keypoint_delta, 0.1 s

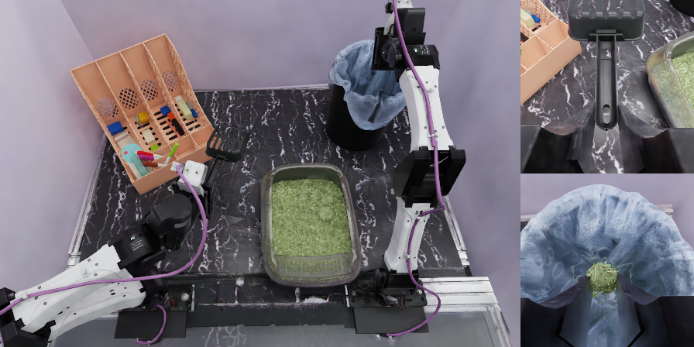R 316 642 747, 4 53 84, 100 -2 -4, 27. L -150 732 398, 29 27 92, 95 2 -30, 21. Camera 952, -2 86 51, 100 2 0

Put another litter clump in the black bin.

R500526523517517486463518489 L500500500479500507520500494
